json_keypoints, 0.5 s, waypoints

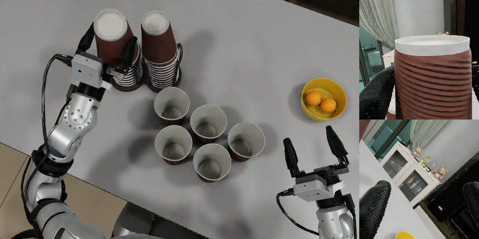R 350 -165 279, 76 62 19, 35 -64 68, 74. L 381 251 344, 97 2 26, 4 -100 -9, 70. Camera 67 -16 961, 31 13 -94, 38 -92 0
{"right": {"points": [258.5, -239.2, 255.7, 333.2, -134.5, 246.5, 366.4, -195.1, 310.8]}, "left": {"points": [265.5, 249.0, 313.5, 383.4, 206.6, 340.4, 379.4, 296.2, 348.2]}}

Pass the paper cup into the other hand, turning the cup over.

{"right": {"points": [253.7, -196.8, 264.1, 282.3, -72.1, 247.4, 341.8, -113.5, 308.1]}, "left": {"points": [251.5, 184.1, 252.1, 306.6, 74.9, 289.4, 351.6, 143.9, 320.6]}}
